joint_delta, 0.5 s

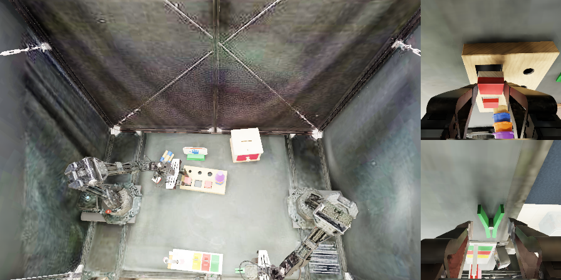R joints 55 13 34 -49 32 92, -279 -176 35, -4 50 -86, -100 -6 1, 46. L joints 32 -3 50 -47 24 -101, 120 143 54, -4 -51 -86, 99 -13 2, 33. Camera -231 -4 1239, 44 2 -90, 3 -100 -1

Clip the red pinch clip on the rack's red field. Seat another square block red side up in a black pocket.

R500500500500500500501 L499511503486493514467
